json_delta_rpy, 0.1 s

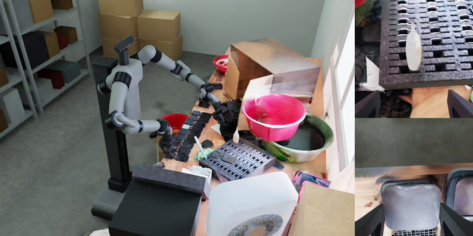R 285 -107 44, -1 2 -100, 3 100 2, 47. L 592 120 172, 66 -40 -64, -51 -86 0, 59. Camera 829 -1456 1272, -28 78 -56, 94 34 0

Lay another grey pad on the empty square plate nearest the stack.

{"right": {"position": {"x": 1.8, "y": 17.1, "z": 0.0}, "rotation": {"roll": 0.1, "pitch": 0.0, "yaw": 0.1}, "grip": 0.48}}
